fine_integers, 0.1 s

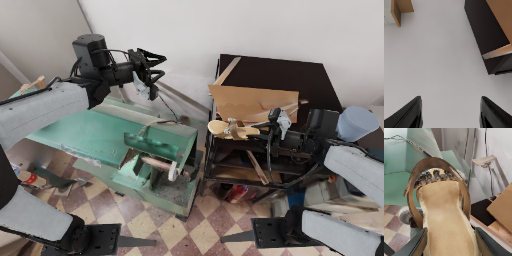R 279 -225 445, 50 79 -36, 84 -54 -1, 40. L 438 69 587, 46 -87 -16, 1 18 -98, 51. Camera -22 -4 934, 55 -3 -83, -4 -100 2
27881,-22489,44492,-19466,-10564,-13252,3952,43835,6929,58725,-4237,21003,-17512,5059

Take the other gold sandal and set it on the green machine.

32546,-20819,50169,-18967,-8590,-14308,2176,42099,913,55377,-2117,21792,-17922,5020
